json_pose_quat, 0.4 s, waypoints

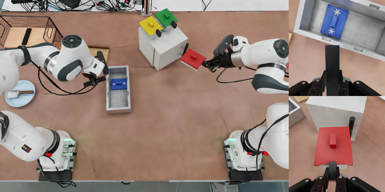R 386 -306 238, 33 43 -84, 78 -63 -2, 17. L 321 305 169, 0 3 -100, -93 -38 -1, 26. Camera -90 27 1044, 34 0 -94, 0 -100 0
{"right": {"position": [0.386, -0.306, 0.238], "rotation": [0.130, -0.866, -0.410, -0.255], "gripper": 0.017}, "left": {"position": [0.321, 0.305, 0.169], "rotation": [0.012, -0.829, 0.558, 0.009], "gripper": 0.026}}

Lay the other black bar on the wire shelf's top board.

{"right": {"position": [0.425, -0.364, 0.223], "rotation": [0.126, -0.866, -0.401, -0.272], "gripper": 0.000}, "left": {"position": [0.346, 0.371, 0.181], "rotation": [0.001, -0.894, 0.449, 0.002], "gripper": 0.000}}
